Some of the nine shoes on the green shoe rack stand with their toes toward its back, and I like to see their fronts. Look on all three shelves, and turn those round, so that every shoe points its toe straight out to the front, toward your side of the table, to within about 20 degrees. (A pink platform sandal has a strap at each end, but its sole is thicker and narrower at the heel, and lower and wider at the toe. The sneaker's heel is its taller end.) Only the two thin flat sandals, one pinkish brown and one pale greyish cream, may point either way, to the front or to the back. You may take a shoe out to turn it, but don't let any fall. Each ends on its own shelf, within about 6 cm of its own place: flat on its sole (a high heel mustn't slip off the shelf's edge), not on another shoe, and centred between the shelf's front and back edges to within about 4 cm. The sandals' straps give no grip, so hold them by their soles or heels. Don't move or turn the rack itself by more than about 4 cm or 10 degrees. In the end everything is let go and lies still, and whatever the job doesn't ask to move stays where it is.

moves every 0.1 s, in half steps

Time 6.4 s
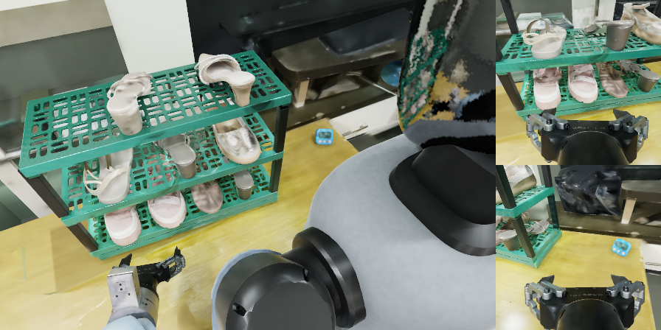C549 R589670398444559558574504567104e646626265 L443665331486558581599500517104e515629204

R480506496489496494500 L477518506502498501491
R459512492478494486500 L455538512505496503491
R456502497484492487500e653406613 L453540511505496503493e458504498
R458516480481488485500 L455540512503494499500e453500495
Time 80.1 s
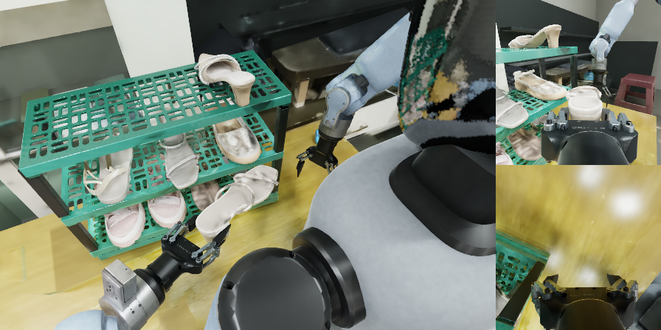C549 R546683390482596479577500436091e609535395 L485633332554524581583501444055e481596191

R503500499 L525554513
L534564513499504497490
L523538508
L521538511
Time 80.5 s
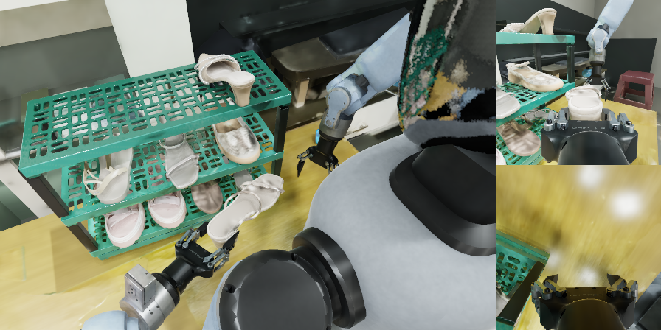C549 R546683390482596479577500437091e610535395 L489643334555524580582501443055e477599193

L527554517
L535564519498504499490
L523538512
L524536515
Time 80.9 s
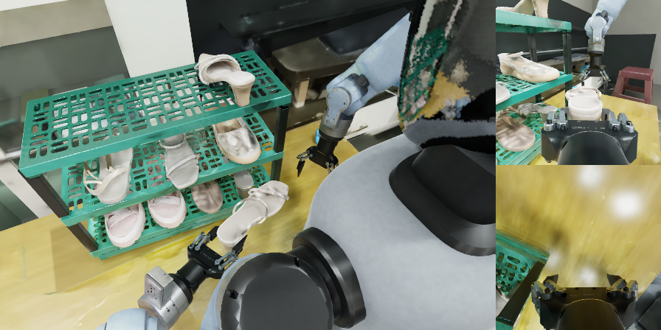C549 R546683390482596479577500437091e610535395 L493653337556525579581501442055e473604196

L528552520
L536562522499504497490
L524536515
L525534518e500538518
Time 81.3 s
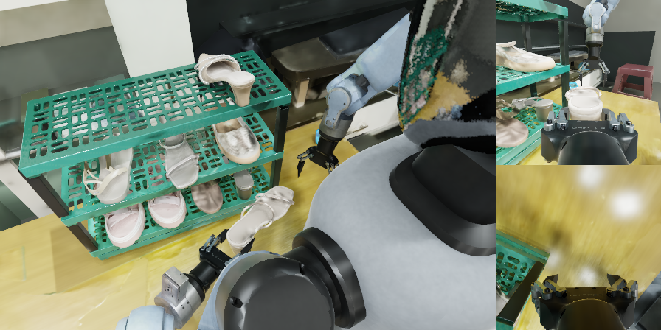C549 R546683390482596479577500437091e610535395 L498664341557525578581501441055e470611199

L531548523e504550522
L535558528499502497490
L524536519
L524534522
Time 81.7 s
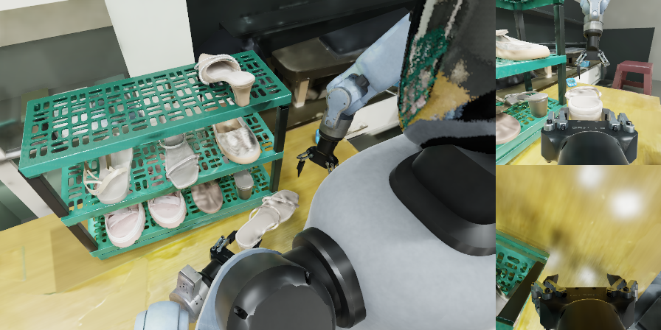C549 R546683390482596479577500437091e610535395 L503673345558525578580501440055e471619204

L532548526500502500490
L539556530
L524534522
L526532523498502499490
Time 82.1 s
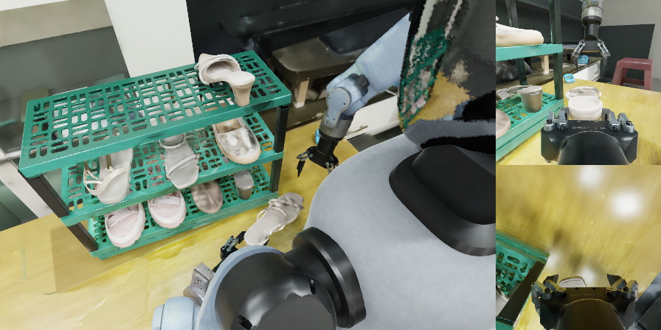C549 R546683390482596479577500437091e610535395 L508682350559526577579501439055e472628209

L531546530
L538552536498504499490
L526532523
L525532525e520536526
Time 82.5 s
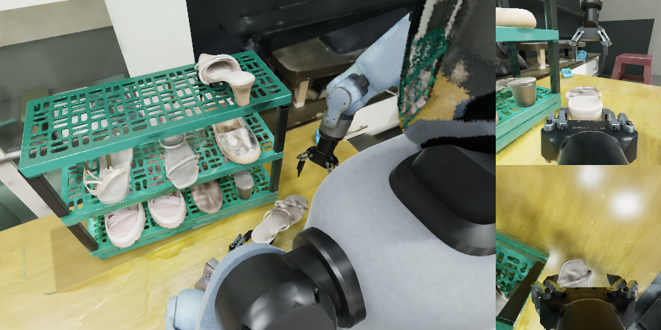C549 R546683390482596479577500437091e610535395 L513691355559527576578501438055e475636215

L534544530e527546535
L544550537499504497490
L527530526
R478510482505500496500 L519530519
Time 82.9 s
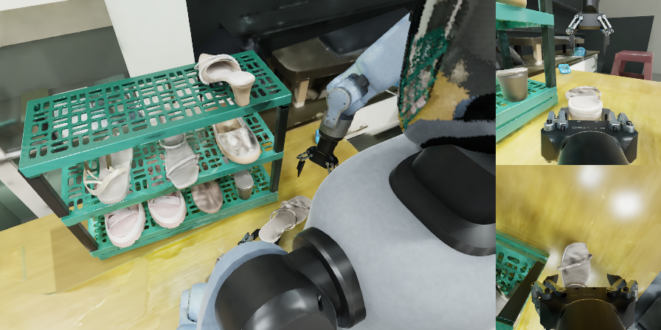C549 R546683390483596480577501436091e608535395 L518700360561528575578500437055e478643221

R459520462511500492500 L521540516
R459518453508496493500 L522538514498502499490
R463518451506498492500 L511526508
R459520458509500491500 L504518505
